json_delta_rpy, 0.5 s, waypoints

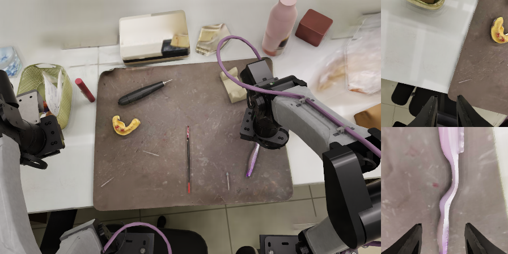R 263 -130 54, 1 0 -100, -28 -96 0, 39. L 198 320 201, 19 8 -98, 36 -93 -1, 17. Camera -3 -5 861, 34 5 -94, 2 -100 -5

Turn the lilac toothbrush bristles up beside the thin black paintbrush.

{"right": {"position": {"x": -4.8, "y": -0.4, "z": -1.5}, "rotation": {"roll": -0.4, "pitch": 1.2, "yaw": 0.2}}, "left": {"position": {"x": 2.1, "y": 0.1, "z": 14.9}, "rotation": {"roll": 0.6, "pitch": -2.5, "yaw": -0.9}, "grip": 0.20}}
